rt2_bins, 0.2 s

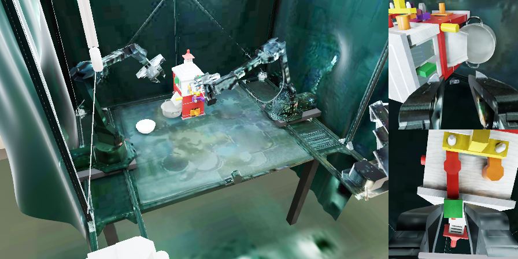R 156 -23 252, 96 -4 -27, -1 99 -15, 22. L 224 157 254, 2 -55 -84, 1 84 -55, 30. Camera -1021 484 936, 73 -30 -62, -38 -93 0

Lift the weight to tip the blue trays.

0 128 125 128 143 129 128 255 128 128 128 128 128 128 113
